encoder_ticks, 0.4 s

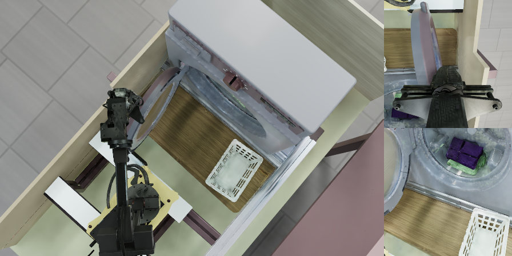R joints 48 -23 20 0 85 45, 146 162 323, 9 9 -99, -4 100 8, 0. Camera 113 -65 1412, 9 8 -99, 69 -72 0
2592,1785,2276,2048,3017,2558,0

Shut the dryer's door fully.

2425,1664,2374,2047,2985,2425,0
